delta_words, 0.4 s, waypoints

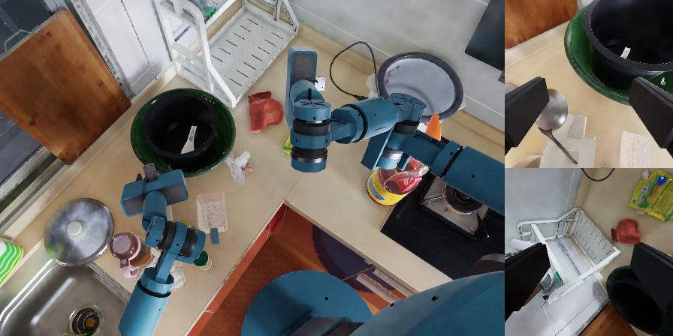R 95 672 499, 2 70 72, -2 72 -70, 72. L -252 870 340, -24 71 66, 95 3 32, 71. Camera 1074, 0 92 38, 100 0 0

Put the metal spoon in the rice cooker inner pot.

R right 0 L left 28 up 8 near 66 tipaway 3 ccw 9 open 1
